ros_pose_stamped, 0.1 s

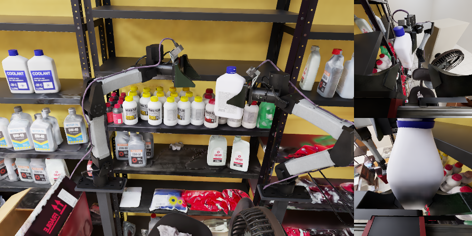R 191 -160 562, 41 91 -6, 91 -42 -3, 59. L 190 4 644, -27 -96 2, -96 27 -6, 87. Camera -806 45 986, 88 3 -47, 4 -100 2
right_pose: {position: {x: 0.1912, y: -0.1601, z: 0.5623}, orientation: {x: -0.619, y: -0.386, z: -0.571, w: 0.378}}
right_gripper: {position: 0.0592}
left_pose: {position: {x: 0.1903, y: 0.0045, z: 0.6436}, orientation: {x: 0.406, y: -0.570, z: 0.449, w: 0.556}}
left_gripper: {position: 0.0870}

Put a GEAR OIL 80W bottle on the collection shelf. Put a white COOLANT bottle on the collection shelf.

right_pose: {position: {x: 0.1890, y: -0.1968, z: 0.5613}, orientation: {x: -0.635, y: -0.360, z: -0.579, w: 0.363}}
right_gripper: {position: 0.0190}
left_pose: {position: {x: 0.2082, y: 0.0262, z: 0.6178}, orientation: {x: 0.429, y: -0.565, z: 0.427, w: 0.560}}
